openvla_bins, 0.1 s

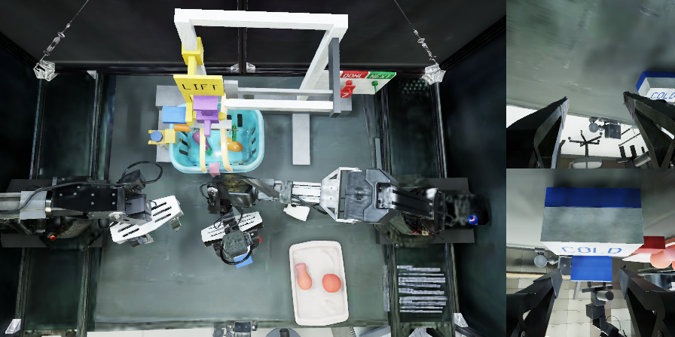R -33 220 797, 23 86 45, 95 -30 10, 59. L -221 151 735, 10 40 91, 90 -42 9, 59. Camera 899, 3 -14 -99

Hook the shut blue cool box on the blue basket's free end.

128 128 128 128 128 128 253 128 128 128 128 128 128 253
